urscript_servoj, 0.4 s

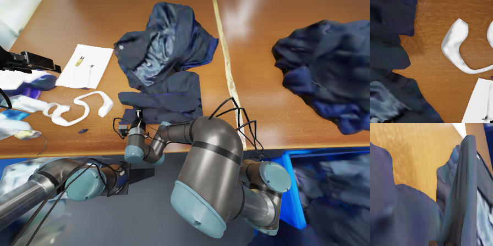R joints 155 -43 100 -197 -139 -224, 373 240 91, 90 12 -42, 44 -17 88, 10. L joints 73 -127 112 -102 -83 -16, 364 442 422, 48 -1 -88, 0 100 -2, 88. Camera 51 7 744, 34 -4 -94, -4 -100 3
servoj([2.6985, -0.7469, 1.7511, -3.4350, -2.4277, -3.9116]) # right
rq_move(227) # right
servoj([1.2681, -2.2239, 1.9536, -1.7783, -1.4402, -0.2738]) # left
rq_move(0) # left

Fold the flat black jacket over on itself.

servoj([2.6894, -0.7709, 1.7614, -3.3844, -2.3924, -3.8929]) # right
rq_move(138) # right
